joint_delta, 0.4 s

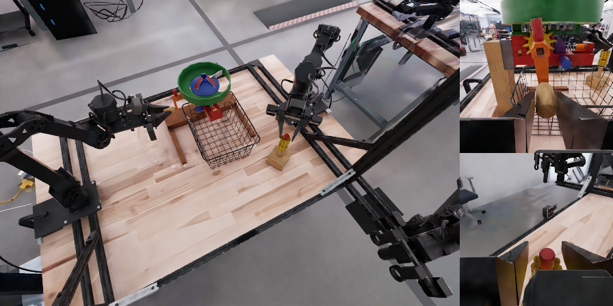R joints 35 30 17 -9 -8 -3, -172 -254 179, -65 66 -38, 72 69 -2, 33. L joints 28 90 27 58 30 3, 109 62 180, -4 -99 -9, -100 4 -2, 19. Camera -445 102 774, 44 -23 -87, -46 -89 1

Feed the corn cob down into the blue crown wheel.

R505502502496508502467 L500500500500500500481
